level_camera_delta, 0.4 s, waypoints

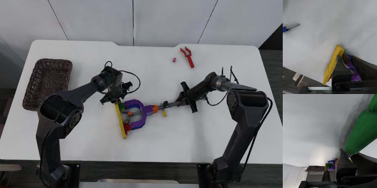R 221 882 348, -52 84 -13, 27 2 -96, 21. L -93 829 344, 0 100 -2, 80 1 60, 36. Camera 903, 2 91 41, 100 -3 0

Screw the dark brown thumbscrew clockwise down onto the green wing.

R500500500500500500479 L501500499500499499490
